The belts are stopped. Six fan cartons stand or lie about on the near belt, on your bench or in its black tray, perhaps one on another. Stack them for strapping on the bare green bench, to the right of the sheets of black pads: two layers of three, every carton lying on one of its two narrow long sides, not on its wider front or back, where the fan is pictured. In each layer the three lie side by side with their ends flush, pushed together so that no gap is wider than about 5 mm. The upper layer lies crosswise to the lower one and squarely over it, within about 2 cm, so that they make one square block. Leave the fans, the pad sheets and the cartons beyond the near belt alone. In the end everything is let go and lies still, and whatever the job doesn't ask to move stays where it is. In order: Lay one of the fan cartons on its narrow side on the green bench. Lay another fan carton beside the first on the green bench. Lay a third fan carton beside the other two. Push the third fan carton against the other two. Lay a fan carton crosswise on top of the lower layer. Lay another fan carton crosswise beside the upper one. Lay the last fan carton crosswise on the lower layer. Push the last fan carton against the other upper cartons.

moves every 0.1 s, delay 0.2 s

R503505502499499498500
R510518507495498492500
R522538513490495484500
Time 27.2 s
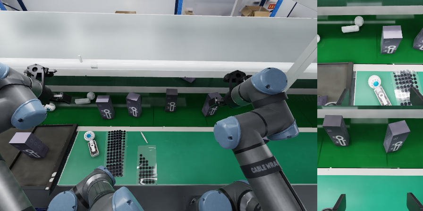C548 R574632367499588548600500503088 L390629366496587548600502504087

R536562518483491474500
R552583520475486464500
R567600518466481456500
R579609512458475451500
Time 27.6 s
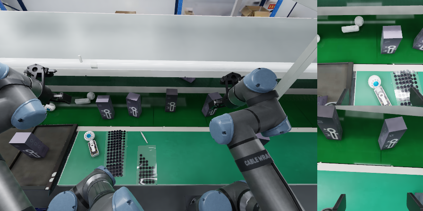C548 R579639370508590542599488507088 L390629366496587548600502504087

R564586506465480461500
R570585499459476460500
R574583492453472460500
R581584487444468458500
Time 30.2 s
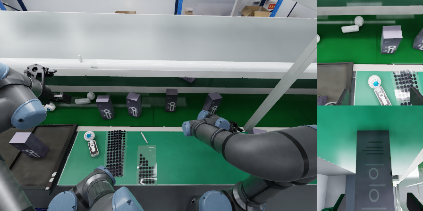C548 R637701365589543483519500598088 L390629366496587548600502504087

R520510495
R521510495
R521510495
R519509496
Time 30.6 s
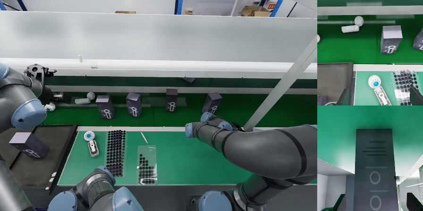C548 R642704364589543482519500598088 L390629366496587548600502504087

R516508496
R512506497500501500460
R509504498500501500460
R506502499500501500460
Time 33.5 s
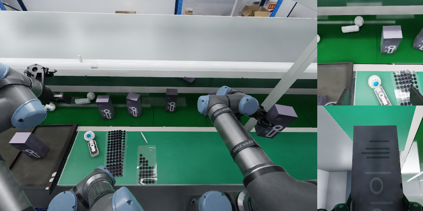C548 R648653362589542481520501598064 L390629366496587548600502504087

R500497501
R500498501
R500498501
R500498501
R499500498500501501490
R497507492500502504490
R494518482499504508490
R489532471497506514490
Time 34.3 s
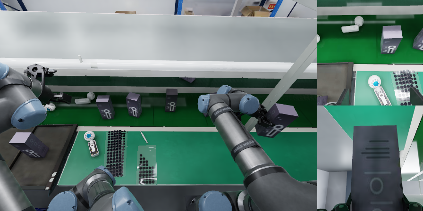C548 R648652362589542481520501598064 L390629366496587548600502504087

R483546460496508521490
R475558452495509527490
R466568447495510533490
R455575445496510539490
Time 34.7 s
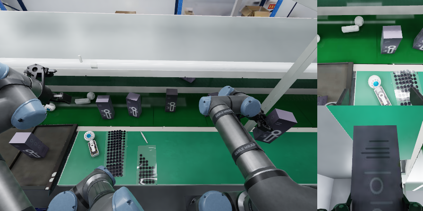C548 R646659356583551476524505597064 L390629366496587548600502504087

R444579446498509543490
R433579450500507547490
R423577456503504550490
R415571464506502551490
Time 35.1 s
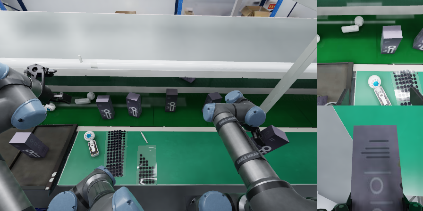C548 R637676343562572468529518594064 L390629366496587548600502504087

R410563473509499552490
R407552482513497551490
R407541490516496549490
R410530497518494547490
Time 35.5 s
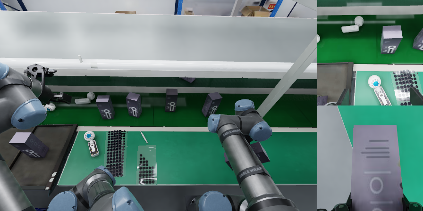C548 R618694333526591469522526594064 L390629366496587548600502504087

R416519502520494543490
R423510505521493539490
R433503507521494534490
R443498507519494529490
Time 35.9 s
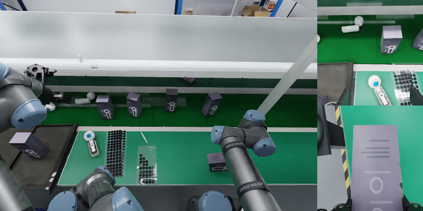C548 R596703331488598482509519598064 L390629366496587548600502504087

R455495506516495523490
R468495505512496516490
R479496503508498510490
R488497502505499506490
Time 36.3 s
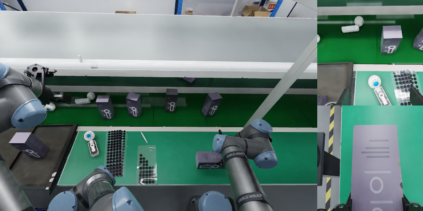C548 R582703332464593495501505600064 L390629366496587548600502504087

R494498501502499503490
R497499500
hold
hold
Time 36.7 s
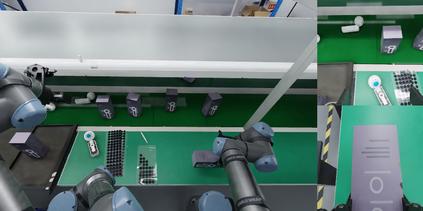C548 R578703333458591499499500600064 L390629366496587548600502504087

R499506500
R499511500
R499517500
R499521500
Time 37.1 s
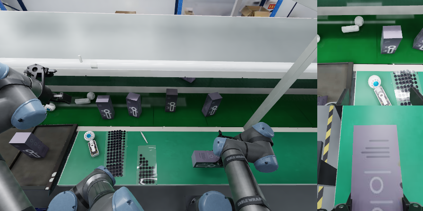C548 R578703333458591499499500600064 L390629366496587548600502504087

R499523500
R499523500
R499524500
R499524500
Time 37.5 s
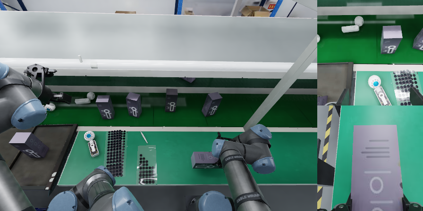C548 R578707333458591499499500600064 L390629366496587548600502504087

R499524500
R499524500
R499522499
R499520499
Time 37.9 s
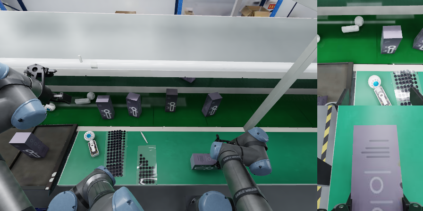C548 R578713333458591499499500600064 L390629366496587548600502504087

R500516499
R500513500
R500509500500501500514
R500506500500501500510
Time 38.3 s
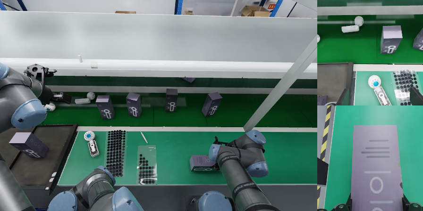C548 R578718333458591499499500600064 L390629366496587548600502504087

R500504500500501500510
R500502499500500500510
R501498499500500500505
R503493499
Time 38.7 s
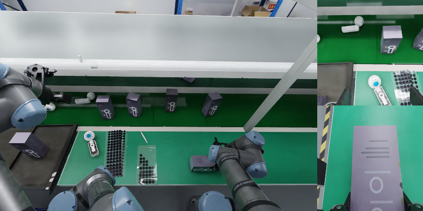C548 R578719333458591499499500600071 L390629366496587548600502504087

R508483499
R512473500
R519460500500500500515
R524449500500500500515
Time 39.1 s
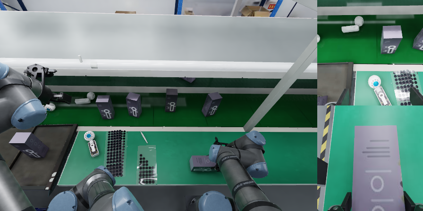C548 R578718333458591499499500600073 L390629366496587548600502504087

R521455500500500500515
R516464500500500500514
R510477500
R506486500
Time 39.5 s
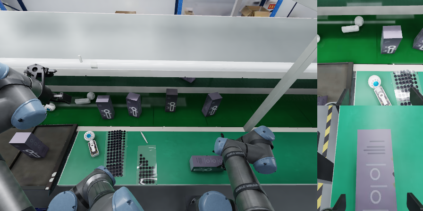C548 R583708333458591499499500600088 L390629366496587548600502504087

R503493500
R502496500
R501498500
hold
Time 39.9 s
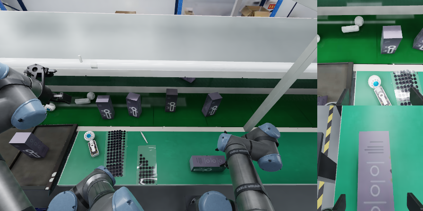C548 R585704333458591499499500600088 L390629366496587548600502504087

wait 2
R497499506
R488499521502500501500
R472499542504501504500
R452498565506500507500
R428496582507500510500
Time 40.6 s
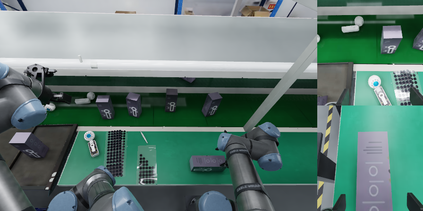C548 R584703334458591500499500600088 L390629366496587548600502504087

R404494592507499514500
R419495572505499512500
R403493568504498514500
R391492559502496516500
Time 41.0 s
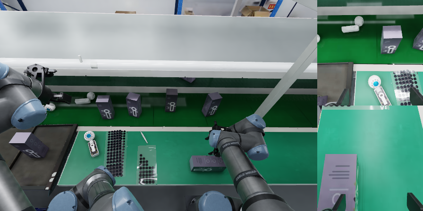C548 R570703352451587505499494600088 L390629366496587548600502504087

R378490551501495518500
R401492537500495514500
R402492526499494514500
R414493516498494512500
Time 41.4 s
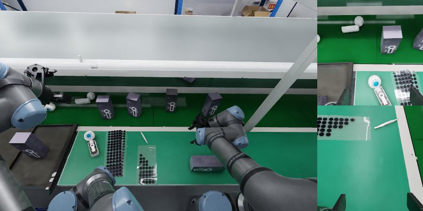C548 R545701367441580506498492600088 L390629366496587548600502504087

R429494509498495510500
R450496505498497507500
R469498502498498505500
R483499500499499503500
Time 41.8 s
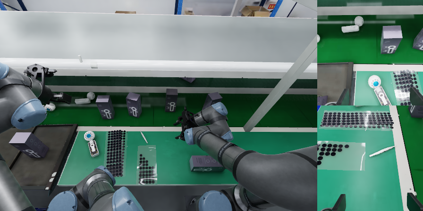C548 R524699372432574502494492600088 L390629366496587548600502504087

R491500500
R495500500
R497501499
R498501499
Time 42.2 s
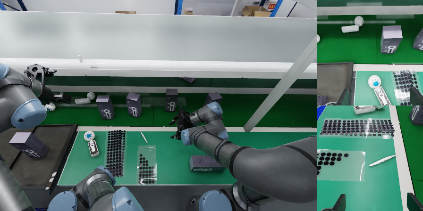C548 R519698372430572501494493600088 L390629366496587548600502504087

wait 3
R498501503
R492499515500502501500
R484496532501505502500
R473493553501509504500
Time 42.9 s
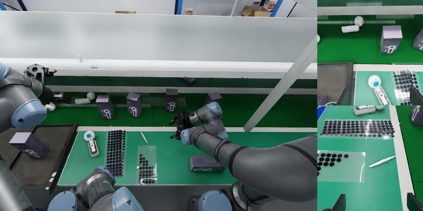C548 R518698372430571500493493600088 L390629366496587548600502504087

R463491572502512507500
R453492587502515509500
R444493597502516512500
R437496600501517514500
